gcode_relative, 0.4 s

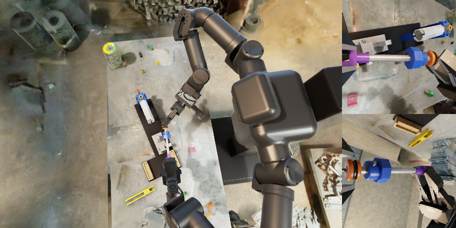R 360 -60 240, 72 68 -17, 1 24 97, 39. L 360 115 208, 0 -70 -72, -100 0 0, 22. Camera 364 209 1220, -4 -31 -95, -99 12 0

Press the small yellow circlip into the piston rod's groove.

T1 G91 G1 X-0.6 Y-64.7 Z-1.4 A-1.2 B2.6 C-1.3 S39.3
T2 G91 G1 X0.0 Y0.0 Z0.0 A0.0 B0.0 C0.0 S0.0
